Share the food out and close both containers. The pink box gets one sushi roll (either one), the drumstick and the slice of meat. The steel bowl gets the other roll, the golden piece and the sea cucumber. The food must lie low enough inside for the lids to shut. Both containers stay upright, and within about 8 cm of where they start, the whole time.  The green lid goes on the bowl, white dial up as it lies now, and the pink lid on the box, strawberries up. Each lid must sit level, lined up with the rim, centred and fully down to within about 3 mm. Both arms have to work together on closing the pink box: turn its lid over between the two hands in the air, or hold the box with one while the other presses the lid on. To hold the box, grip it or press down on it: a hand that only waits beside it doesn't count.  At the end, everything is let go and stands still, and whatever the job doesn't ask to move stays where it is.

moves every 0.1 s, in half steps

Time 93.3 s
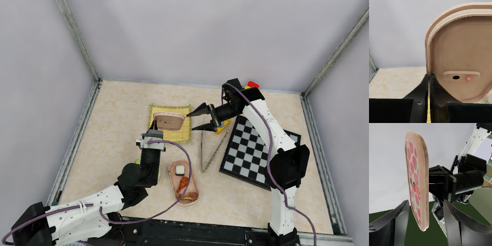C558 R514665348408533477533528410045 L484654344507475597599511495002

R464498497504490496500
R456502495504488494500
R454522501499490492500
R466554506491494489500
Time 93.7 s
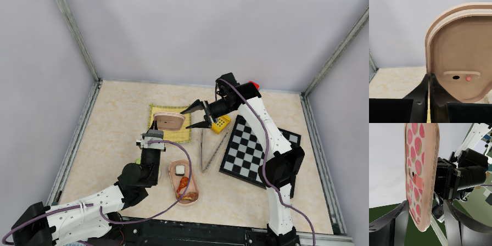C558 R508658345409533474538534414045 L484654344507476597599511495002

R475562512489500489500
R483552515491502491500
R487544515493502492500
R493538517496502494500
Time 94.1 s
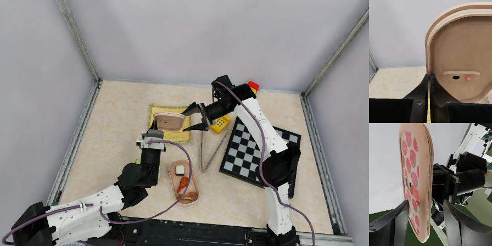C558 R506661345410535472539531413045 L484654344507476597599511495002

R493536517496502494500
R495536516496502494460
R495536516496502494460
R495536516496502494467
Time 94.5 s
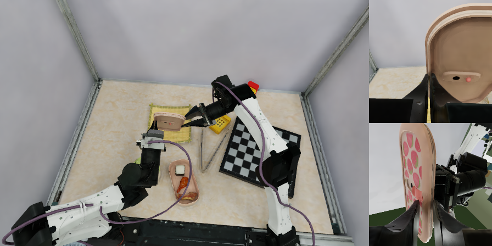C558 R506661345410535472539531413017 L484654344507476597599511495002

R495534514496502494485
R495532512498500496485
R497528510498502494485 L502494498
R499522508 L502490496504504496499
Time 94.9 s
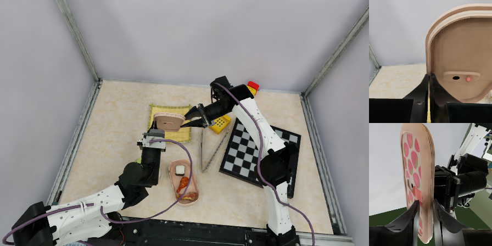C558 R505663346410534471539529413017 L484655345506478597599514497002

R500516504 L504488496506504494499
R500512504 L504486496506504494517
R500512504 L504486496506504494517
R502510502 L504486496506504494515
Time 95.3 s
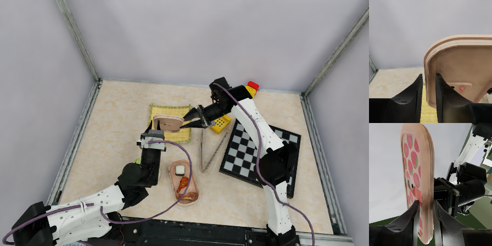C558 R505669348412539473539527412017 L485653344508474596599511494017

R502484494
R503462488501496512490 L494512500494496502500
R503458488503496512490 L494516502494496504500
R503460486501496512490 L494516502494496504500
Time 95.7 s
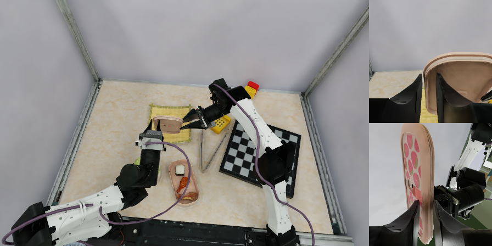C558 R505671348413541473539525412017 L485651344509472596599508493018

R503460488501496512490 L490530467492496507500
R503462488503496512490 L485542431492496507500
R501468492505498510490 L445544424492496507500
R502478494504498506490 L398546443495490508500
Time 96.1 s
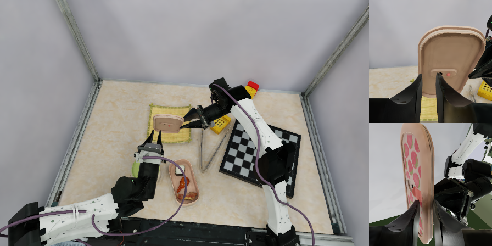C558 R505668347412537472539526412017 L486653335514473595599507487018

R507490487524496504490 L362536478495484510500
R511500481546492505490 L365536495495486514500
R516514473567490505490 L407558518484492529500
R516532475582488504490 L454582537473504542500
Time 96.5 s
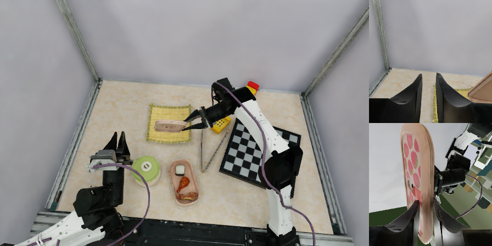C558 R507665342411537474541542419017 L457649330498467594600498501018

R516558477592488502490 L496604562446514560500
R515576483598488499490 L509602574428522563500
R519598483602488497490 L512606581408528561506
R521608485604488497490 L510632588390530558506
